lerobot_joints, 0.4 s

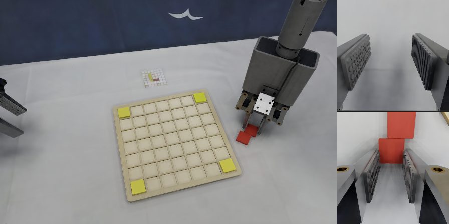R joints -48 94 85 -76 23 112 -115, 484 -163 16, -3 3 -100, 57 82 1, 23. L joints 30 97 -111 -73 -23 123 66, 516 305 88, 0 -37 -93, -100 -5 2, 42. Camera 186 62 519, 58 -8 -81, -15 -99 -1
{"right_j1.pos": -47.5, "right_j2.pos": 93.7, "right_j3.pos": 84.6, "right_j4.pos": -76.2, "right_j5.pos": 22.7, "right_j6.pos": 111.8, "right_j7.pos": -115.1, "right_grip.pos": 29, "left_j1.pos": 30.1, "left_j2.pos": 96.9, "left_j3.pos": -110.8, "left_j4.pos": -73.5, "left_j5.pos": -22.9, "left_j6.pos": 123.2, "left_j7.pos": 66.0, "left_grip.pos": 51}

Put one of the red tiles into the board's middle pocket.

{"right_j1.pos": -46.7, "right_j2.pos": 93.5, "right_j3.pos": 85.0, "right_j4.pos": -78.0, "right_j5.pos": 23.1, "right_j6.pos": 114.4, "right_j7.pos": -114.5, "right_grip.pos": 16, "left_j1.pos": 30.1, "left_j2.pos": 96.9, "left_j3.pos": -110.8, "left_j4.pos": -73.5, "left_j5.pos": -22.9, "left_j6.pos": 123.2, "left_j7.pos": 66.0, "left_grip.pos": 54}
